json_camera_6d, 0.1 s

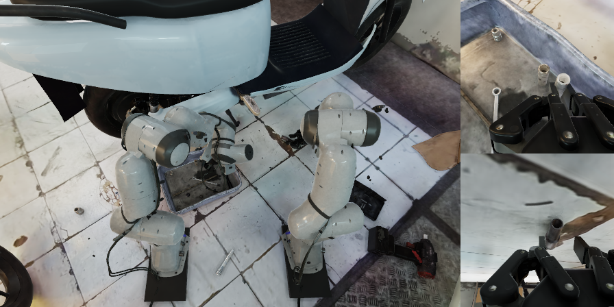R 332 -78 1373, -62 3 79, -48 77 -41, 47. L -143 34 1300, -66 11 75, 35 -83 44, 17. Camera 1208, -1 -47 -88
{"right": {"position": [0.332, -0.078, 1.373], "rotation": [0.623, 0.633, 0.460, -0.482, 0.774, -0.411], "gripper": 0.047}, "left": {"position": [-0.143, 0.034, 1.300], "rotation": [-0.665, -0.552, -0.503, 0.354, -0.826, 0.438], "gripper": 0.017}}

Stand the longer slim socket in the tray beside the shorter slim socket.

{"right": {"position": [0.333, -0.078, 1.386], "rotation": [0.634, 0.629, 0.450, -0.478, 0.776, -0.411], "gripper": 0.047}, "left": {"position": [-0.139, 0.033, 1.311], "rotation": [-0.669, -0.552, -0.498, 0.352, -0.825, 0.442], "gripper": 0.000}}
